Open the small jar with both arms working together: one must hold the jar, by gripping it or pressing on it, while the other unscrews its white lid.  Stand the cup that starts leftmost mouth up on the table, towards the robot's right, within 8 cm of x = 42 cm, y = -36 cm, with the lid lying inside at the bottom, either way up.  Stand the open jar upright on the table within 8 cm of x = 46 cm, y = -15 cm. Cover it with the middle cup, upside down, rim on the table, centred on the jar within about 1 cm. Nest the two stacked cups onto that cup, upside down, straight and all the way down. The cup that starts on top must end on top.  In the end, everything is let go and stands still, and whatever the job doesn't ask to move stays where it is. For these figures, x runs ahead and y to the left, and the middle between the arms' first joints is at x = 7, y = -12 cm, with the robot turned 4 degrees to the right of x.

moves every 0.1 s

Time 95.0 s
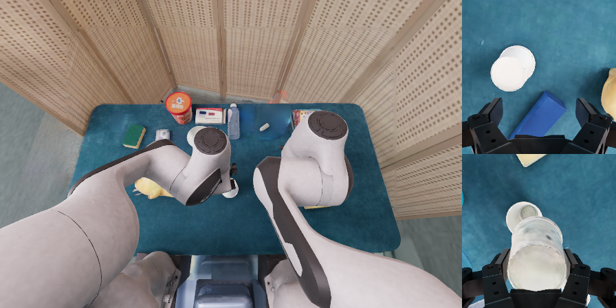C568 R548662297502600502455503411054e550554185 L491678298499600503402499480078e436550215

R456495497498498502490 L465486494497503499500
R450495497497497502490 L460487495497503499500
R459496498497498502490 L468490495497503498500
R457499498497498502490 L466491496497503499500
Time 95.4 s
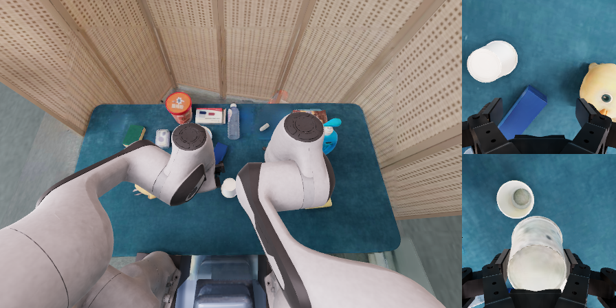C568 R537661297502600503458504409054e550554185 L481675298499600502402500479078e432550209

R454502499496498502490 L463492496497503499500
R448504499496497502490 L457492497498503499500
R457504500496498502490 L466494497498503499500
R456509501496498502490 L464493497498504499500
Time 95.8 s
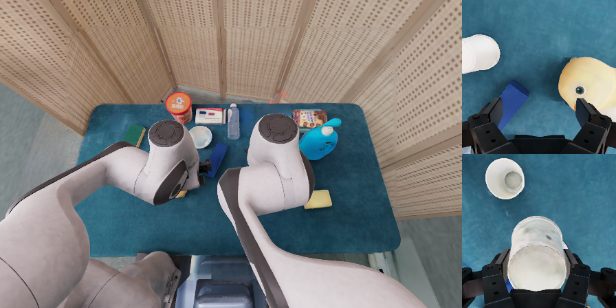C568 R527662296502600503460504408054e550554186 L471674299500600502402500479078e429551205

R455514502497498503490 L462493496498504500500
R450519503497497503490 L456493497498504500500
R458517503497498503490 L466494497498503500500
R458521502497497503490 L465493497498503499500
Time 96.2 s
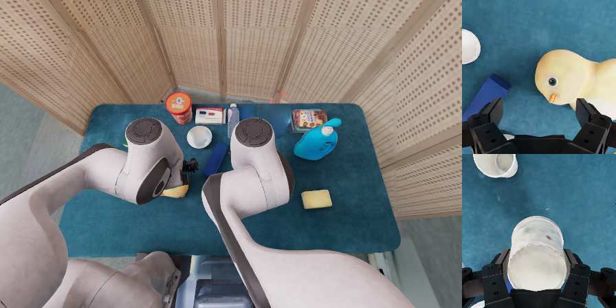C568 R516666296503600503464503407054e549552192 L459672300499600502402500479078e427552200

R458525503497497503490 L463492497498504499500
R457527503497497503490 L460491497498504499500
R464523502497498502490 L467492497498504499500
R474515502497499502490 L471492497498503499500
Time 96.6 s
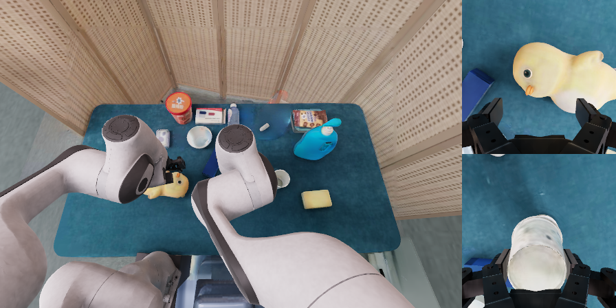C568 R507672296501600502466502406054e548551200 L448670301499600502402500479078e425553197

R484508504497500502490 L476493496498504499500
R489503504 L478493496498504499500
R492501504 L481494496498504499500
R493501504 L483494496498503499500
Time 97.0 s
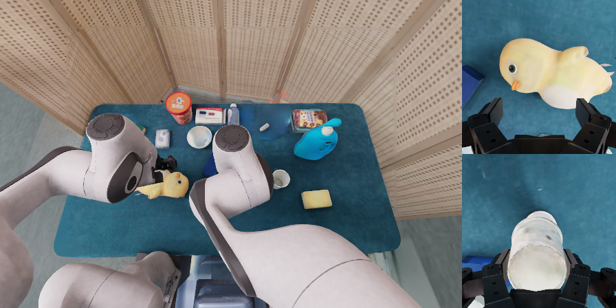C568 R505674296501600501466501406054e548551202 L442669301499600502402500479078e425554194

R493501503 L486495496498503499500
R494501503 L488495496497503499500
R495501502 L489496497497504499500
R498501501 L489496497497504499500
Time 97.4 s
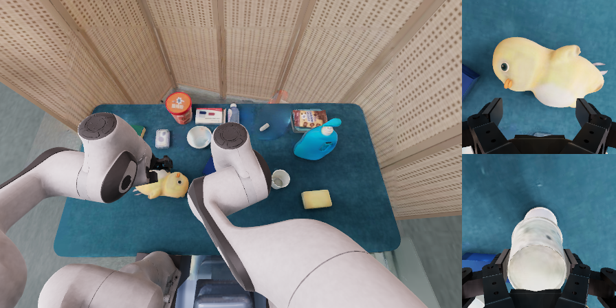C568 R503674297500600500466500406054e548551204 L439669301499600502402500479078e425554193

L489495498498503499500
L491495498498503499500
R501499499 L494495498498503499500
R501499498 L496496498498504499500
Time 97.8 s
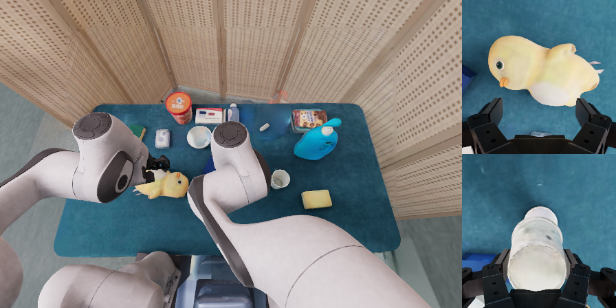C568 R503674297500600500466500406054e547551205 L437668301499600503402500479078e424554193

R501499498 L497496497497504499500
R501499498 L498497497497503500500
R501499498 L498497498497503499500
R501499498 L498496499498503499500
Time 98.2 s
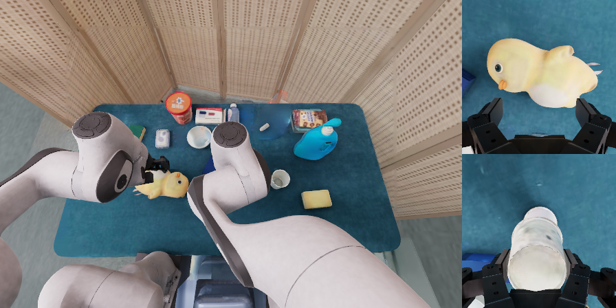C568 R503674297500600500466500406054e547551205 L436668300499600501402500481078e424554193

R501499499 L499497501
L500498501
hold
L502500500
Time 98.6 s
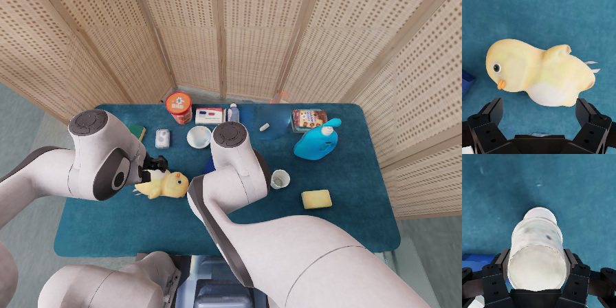C568 R503674297500600499466499406054e547551205 L435667300500600500401500483078e424555192

L503501500
L503501500
L503501500
L503501500
L503501500
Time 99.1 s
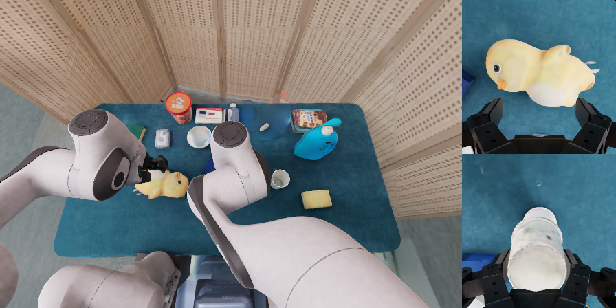C568 R503674297500600500466500406054e547551205 L436667300500600500402500483078e424555192

L503501500
L502501500
hold
hold
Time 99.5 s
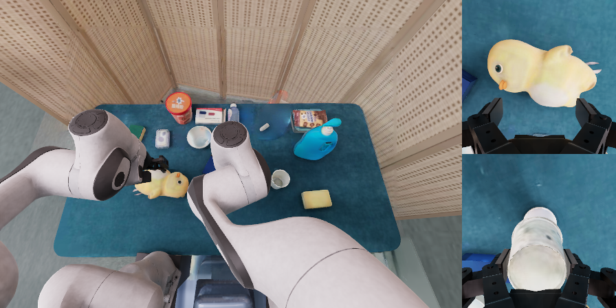C568 R503674297500600500466500406054e547551205 L436667300500600500402500483078e424554193

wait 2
R501502497
R501503495
R501503495
R500502496
R498506499
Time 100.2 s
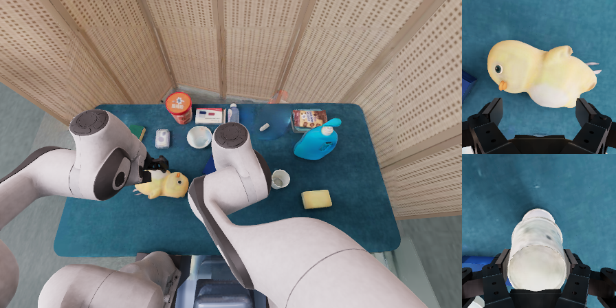C568 R504675296500600499465499406054e547551205 L436667300500600500402500483078e424554193

R497511500
R497521502
R497530504
R497538505
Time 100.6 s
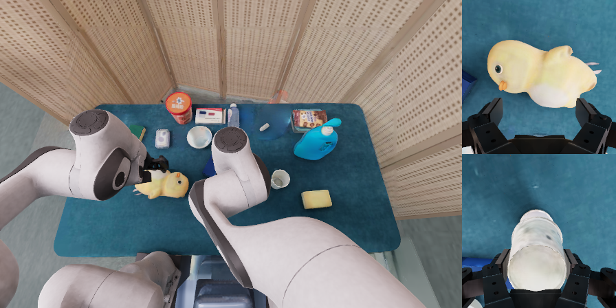C568 R504678295500600499466499406054e547551207 L436667300500600500402500483078e424554193

R497542506
R496544507
R495543507
R494538506
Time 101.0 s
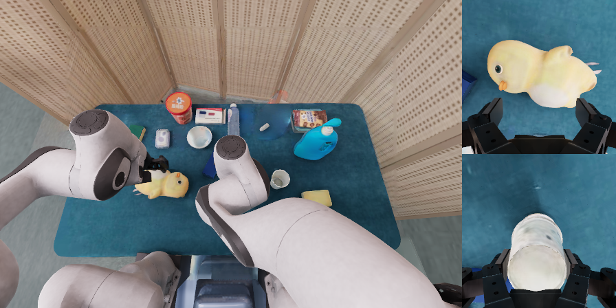C568 R505689295501600499467500406054e547551216 L436667300500600500402500483078e424554193

R494532504
R494524503
R495518502
R495513502
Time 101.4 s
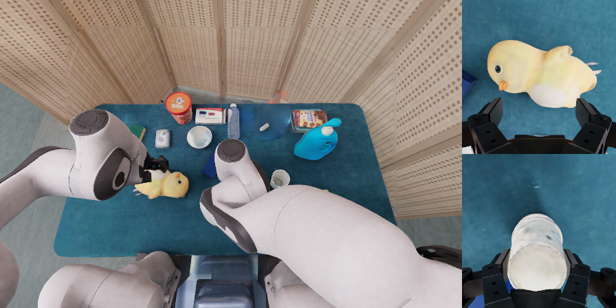C568 R505694295500600498467499406054e548552223 L436667300500600500402500483078e424554193

R496509502
R496507503
R496506503
R496506503
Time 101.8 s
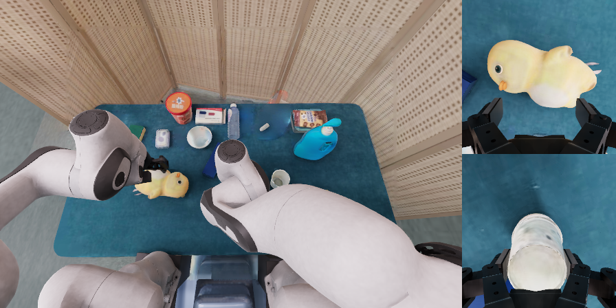C568 R505695295500600499467499406054e548552224 L436667300500600500402500483078e424554193

R496506503
R496506502
R497505502
R498503501500500500524
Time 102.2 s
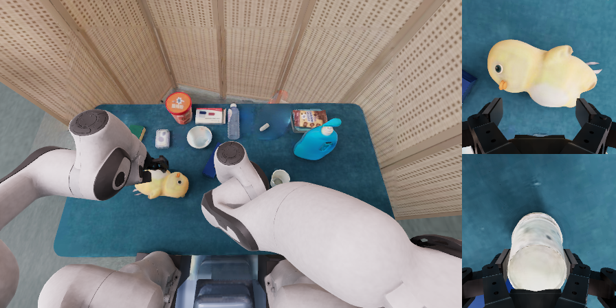C568 R504696295500600500466500406054e548552226 L436667300500600500402500483078e424554193

R499501501500500500524
R499499501500500500524
R499498502500500500518
R500483500500500500510
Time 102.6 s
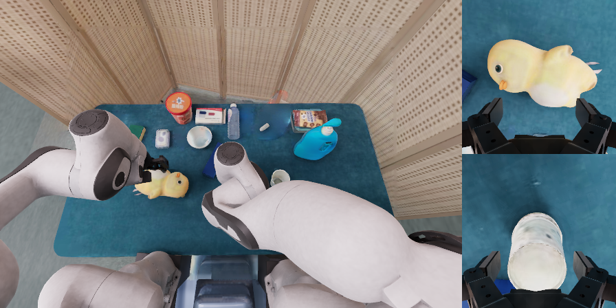C568 R504697296500600500466500406077e548552225 L436667300500600500402500483078e424554193

R502468498
R505449496
R510432494
R516423491
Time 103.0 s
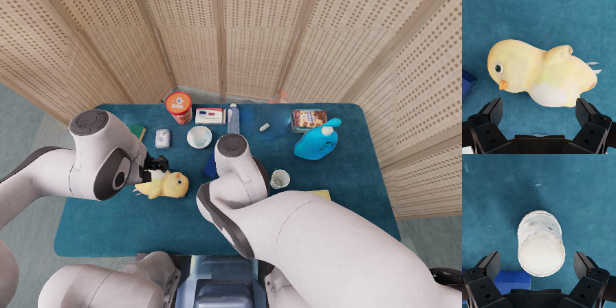C568 R504689297499600499464499407078e547551218 L436667300500600500402500483078e424554193

R521420488501497499500
R517440488501497500500
R511462488
R503482487499497502500
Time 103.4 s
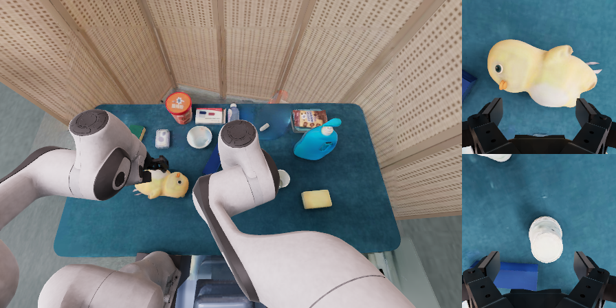C568 R509670297502600502464502407078e547551199 L436667300500600500402500483078e424554193

R500494487498497502500
R499498487497498503500
R499498488497498503500
R500497491498498502500
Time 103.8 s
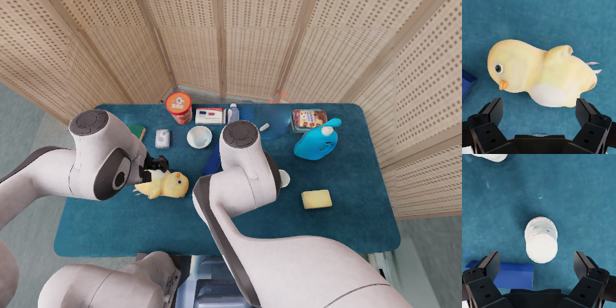C568 R509670295501600500465500406078e548552197 L436667300500600500402500483078e424554193

R500496494
R500496497
R500498498
hold
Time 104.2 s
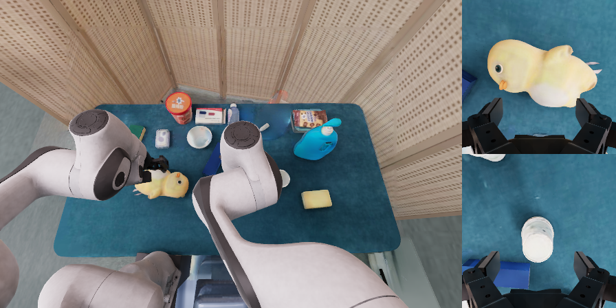C568 R509669294500600500467500406078e548552195 L436667300500600500402500483078e424554193

hold
hold
hold
hold
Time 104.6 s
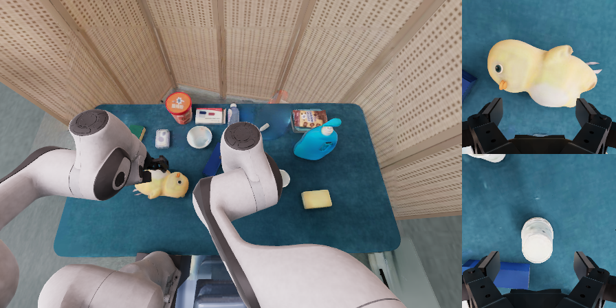C568 R509669293500600500467500406078e548552195 L436667300500600500402500483078e424554193

hold
hold
hold
hold
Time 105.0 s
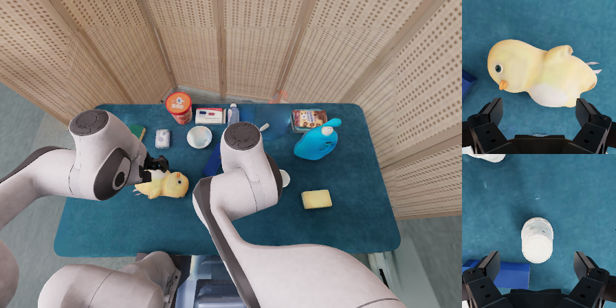C568 R509669293500600500467500406078e548552195 L436667300500600500402500483078e424554193

hold
hold
hold
hold
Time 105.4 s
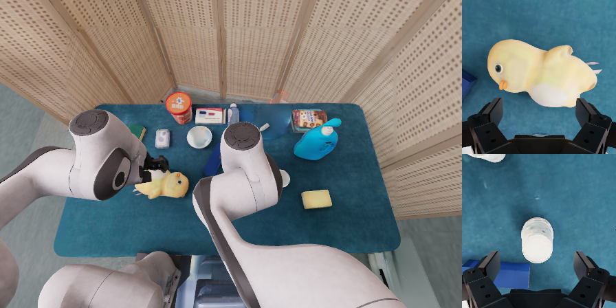C568 R509669293500600500467500406078e548552195 L436667300500600500402500483078e424554193

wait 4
R500500502
R500499502
R500499502
R499499502
R499499502
done
